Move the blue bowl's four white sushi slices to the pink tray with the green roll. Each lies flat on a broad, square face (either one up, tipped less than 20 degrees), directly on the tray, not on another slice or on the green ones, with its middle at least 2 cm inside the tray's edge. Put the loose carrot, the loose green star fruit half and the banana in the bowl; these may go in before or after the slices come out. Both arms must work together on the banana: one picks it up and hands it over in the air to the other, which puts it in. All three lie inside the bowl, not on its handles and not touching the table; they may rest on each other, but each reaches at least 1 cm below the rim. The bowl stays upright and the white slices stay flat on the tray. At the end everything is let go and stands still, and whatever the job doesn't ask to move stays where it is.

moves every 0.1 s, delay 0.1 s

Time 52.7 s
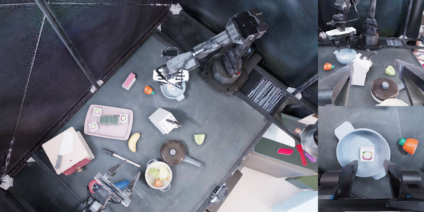C574 R515807361500600509400500503046 L478757263563500577577491437059

R507502504499504499500
R504502503
R502502503
R502503502
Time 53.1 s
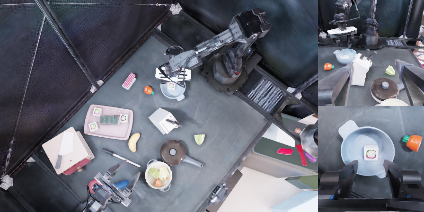C574 R516807361500600508400499506046 L478757263563500577577491437059

R501503502
R502503503
R501503502
R501502502
R501505501
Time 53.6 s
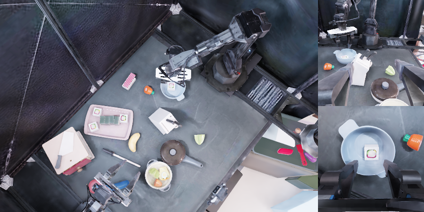C574 R516807362500600508400500507046 L478757263563500577577491437059

R500508500
R500510500
R500510500
R500509500
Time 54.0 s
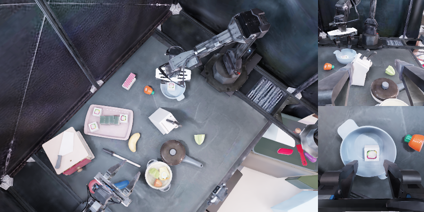C574 R516810362501600508400500507046 L478757263563500577577491437059

R501507500
R501504501
R501503501
R500502500
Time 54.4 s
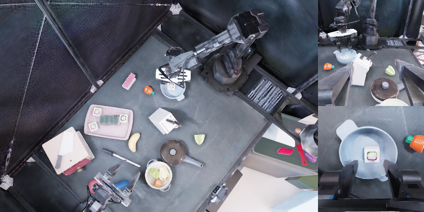C574 R517811362501600508400500507046 L478757263563500577577491437059

R501502500
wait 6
R499509500
R499518501
R499524501
R498525501
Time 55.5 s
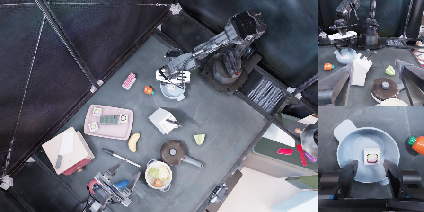C574 R516816362501600508400501506046 L478757263563500577577491437059

R499522501
R500518500
R500515500
R500514501
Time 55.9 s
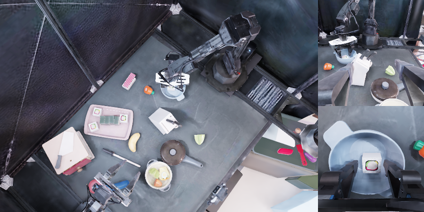C574 R516823362501600508400501507046 L478757263563500577577491437059

R500509500
R500504500
R500501500500501499471
R500500500500500499471
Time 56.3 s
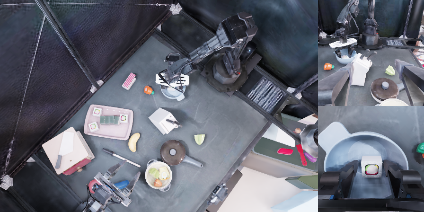C574 R516826362501600508400501506036 L478757263563500577577491437059

R500499500500500500482
R499499500500500500482
R496491499499500501482
R494483498499500502490
R492477497499500503490
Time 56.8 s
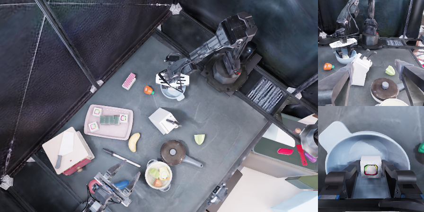C574 R517825362503600509400502507036 L478757263563500577577491437059

R490473496498500505490
R493470497498500504490
R494466497499499503490
R499466499500499501490
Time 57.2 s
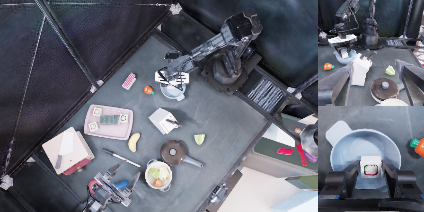C574 R516817362501600508400500507036 L478757263563500577577491437059

R503466500500499499490
R501475499
R498485499
R496491497
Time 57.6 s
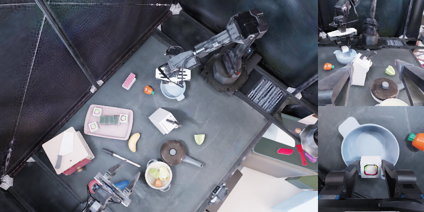C574 R517810362504600509400503507036 L478757263563500577577491437059

R495493497
R495493498
R496493498
R497495498
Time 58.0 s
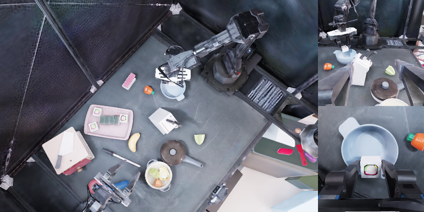C574 R517809362503600509400502507036 L478757263563500577577491437059

R498497499
R499498500
hold
hold
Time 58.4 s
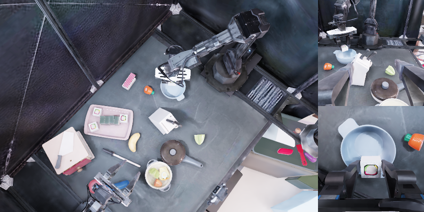C574 R516808362502600508400501507036 L478757263563500577577491437059

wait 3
R491498491501496500490
R481495482502491500490
R475495474503487500490
R474495471503485499490
R472495470503485499490
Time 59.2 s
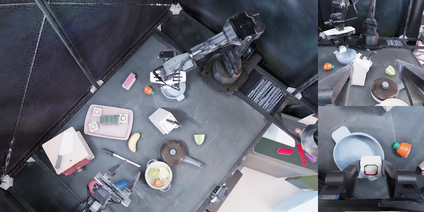C574 R508805355499599510400500494036 L478757263563500577577491437059

R481497479503490499490
R481498479503490500490
R477497475503488500490
R473497471503486500490
